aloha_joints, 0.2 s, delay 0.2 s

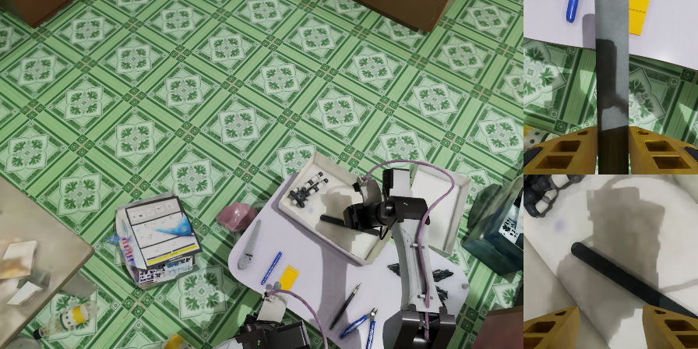R joints 5 139 131 -67 -18 -16, 523 -215 360, 22 33 -92, 41 -88 -22, 42. L joints -64 109 78 -48 -18 -55, 213 -19 333, 35 -3 -93, -13 -99 -1, 19. Camera 159 -15 1321, 42 7 -91, 17 -99 0
[-1.120, 1.894, 1.354, -0.834, -0.306, -0.956, 0.20, 0.081, 2.428, 2.287, -1.169, -0.314, -0.272, 0.44]

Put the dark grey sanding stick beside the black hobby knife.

[-1.060, 2.075, 1.595, -0.850, -0.247, -0.765, 0.18, 0.079, 2.428, 2.328, -1.220, -0.323, -0.667, 0.45]
